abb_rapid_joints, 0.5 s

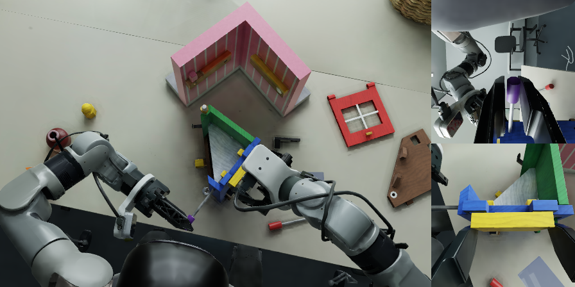R joints -48 -70 25 -37 84 63 9, 241 -55 136, 30 64 -71, 90 -43 -1, 72. L joints -46 60 -56 1 76 -73 54, 127 29 127, -44 -90 -1, 0 1 -100, 13. Camera 77 -32 936, 25 5 -97, 20 -98 0
T_ROB_R: MoveAbsJ [-47.8,-70.3,25.1,-37.1,83.6,63.1,8.8], vmax, fine, tool0;
T_ROB_R: g_MoveTo 71.5;
T_ROB_L: MoveAbsJ [-46.0,60.2,-55.5,0.6,75.8,-72.8,54.1], vmax, fine, tool0;
T_ROB_L: g_MoveTo 12.6;

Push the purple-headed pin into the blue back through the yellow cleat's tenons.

T_ROB_R: MoveAbsJ [-47.7,-70.3,25.1,-36.9,83.7,63.1,9.1], vmax, fine, tool0;
T_ROB_R: g_MoveTo 31.1;
T_ROB_L: MoveAbsJ [-48.2,57.6,-55.9,4.4,77.5,-73.3,56.1], vmax, fine, tool0;
T_ROB_L: g_MoveTo 0.0;
